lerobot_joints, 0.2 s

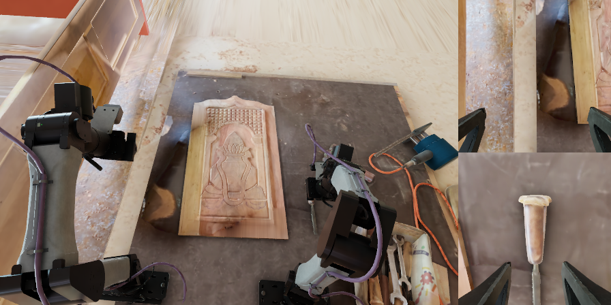R joints -17 95 57 -42 -4 -19, 307 -316 62, 20 0 -98, 3 -100 0, 45. L joints 12 75 91 -79 5 10, 276 274 307, 47 0 -88, 0 -100 0, 90. Camera -90 -30 874, 55 2 -83, 7 -100 3
{"right_j1.pos": -17.2, "right_j2.pos": 94.8, "right_j3.pos": 57.2, "right_j4.pos": -41.5, "right_j5.pos": -3.6, "right_j6.pos": -18.9, "right_grip.pos": 51, "left_j1.pos": 12.4, "left_j2.pos": 74.6, "left_j3.pos": 91.5, "left_j4.pos": -79.4, "left_j5.pos": 5.4, "left_j6.pos": 10.5, "left_grip.pos": 100}

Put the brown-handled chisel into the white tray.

{"right_j1.pos": -17.2, "right_j2.pos": 96.1, "right_j3.pos": 56.4, "right_j4.pos": -39.6, "right_j5.pos": -3.6, "right_j6.pos": -19.0, "right_grip.pos": 51, "left_j1.pos": 12.4, "left_j2.pos": 74.6, "left_j3.pos": 91.5, "left_j4.pos": -79.4, "left_j5.pos": 5.4, "left_j6.pos": 10.5, "left_grip.pos": 100}
